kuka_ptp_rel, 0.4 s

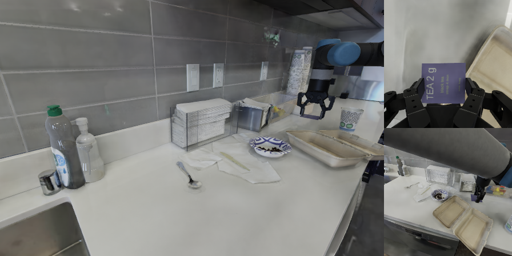R joints -231 -64 85 -110 -90 30, 511 -424 106, 0 1 -100, -99 -15 0, 63. Camera 228 491 341, 73 -59 -35, -63 -78 0

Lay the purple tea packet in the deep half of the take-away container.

PTP_REL {A1 1.04, A2 -10.30, A3 13.82, A4 -3.57, A5 -0.07, A6 17.32}
GRIP(52.5)
